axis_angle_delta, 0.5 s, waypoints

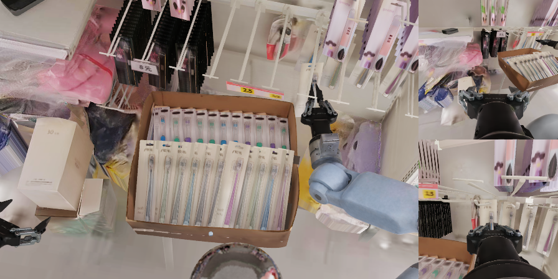R 693 -209 717, 99 8 -11, 9 -100 4, 10. L 291 461 767, 74 -30 -60, -36 -93 2, 103. Camera -87 27 1950, 44 3 -90, 6 -100 0

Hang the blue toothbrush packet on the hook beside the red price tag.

right position: 0.6 0.2 -0.4; rotation: 0.77 -0.61 -0.18 2.5; gripper: 0.0
